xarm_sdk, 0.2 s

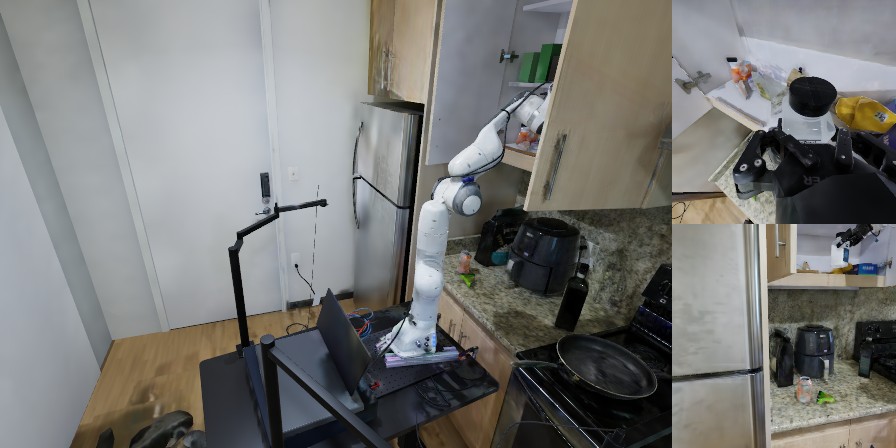R 625 -8 793, 80 32 -50, 37 -93 0, 73. Camera -820 -911 1013, 38 83 -41, 91 -41 0
arm.set_servo_cartesian([625.5, -8.2, 793.0, -179.8, -60.1, 21.6])
arm.set_gripper_position(712)

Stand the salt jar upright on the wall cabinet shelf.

arm.set_servo_cartesian([666.7, 3.0, 793.7, -180.0, -61.3, 20.2])
arm.set_gripper_position(323)
